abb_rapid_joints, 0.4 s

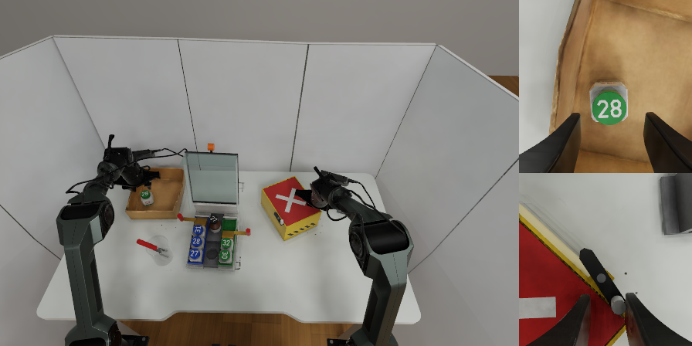R joints 12 112 -76 -21 39 46, 448 -260 121, 37 -13 -92, -34 -94 -1, 25. L joints 9 136 -113 3 58 -7, 526 385 101, 24 6 -97, 23 -97 0, 46. Camera -103 -45 923, 65 -1 -76, 1 -100 2
T_ROB_R: MoveAbsJ [11.8,111.8,-76.1,-20.9,38.9,46.4], vmax, fine, tool0;
T_ROB_R: g_MoveTo 24.7;
T_ROB_L: MoveAbsJ [9.3,135.8,-113.4,2.6,58.3,-7.0], vmax, fine, tool0;
T_ROB_L: g_MoveTo 46.4;

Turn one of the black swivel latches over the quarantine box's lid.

T_ROB_R: MoveAbsJ [14.4,113.7,-79.2,-21.5,40.0,47.8], vmax, fine, tool0;
T_ROB_R: g_MoveTo 25.0;
T_ROB_L: MoveAbsJ [9.3,135.8,-113.4,2.6,58.1,-7.0], vmax, fine, tool0;
T_ROB_L: g_MoveTo 47.4;
